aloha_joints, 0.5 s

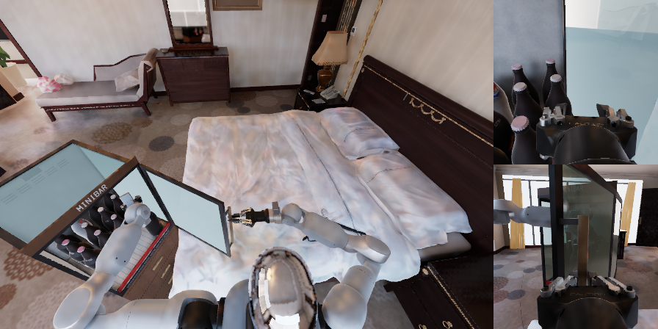R joints 6 46 -43 110 69 -11 -29, 385 153 419, -3 99 -14, 100 3 0, 17. L joints 85 -1 -51 -91 -113 16 -49, 530 729 342, 60 60 -53, 71 -70 2, 56. Camera -68 73 1261, 70 0 -72, 1 -100 1
[1.488, -0.014, -0.886, -1.594, -1.973, 0.288, -0.863, 0.56, 0.096, 0.798, -0.758, 1.926, 1.202, -0.196, -0.513, 0.17]

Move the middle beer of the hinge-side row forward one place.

[1.585, 0.123, -0.844, -1.377, -2.078, 0.250, -0.699, 0.56, 0.098, 0.792, -0.754, 1.922, 1.202, -0.195, -0.511, 0.00]
